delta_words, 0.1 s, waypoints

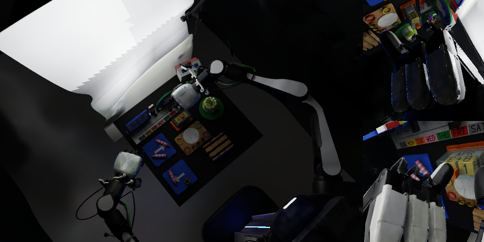R 9 1260 468, 10 99 -12, 81 -1 58, 24, tips 40 96 67, 43 46 72, 23 74 5, 38 72 -9, 49 71 -26. L -167 1223 150, 61 79 -9, 15 -1 99, 42, tips 33 -106 75, 34 -37 78, 17 -76 7, 31 -76 -4, 42 -79 -24. Camera 1392, 0 96 28, 100 0 0

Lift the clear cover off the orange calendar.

R left 7 down 14 near 37 tipnear 5 ccw 2 tipright 4 open 6t500499500i500501500 L right 1 tipaway 0 close 2t500500500i500500500
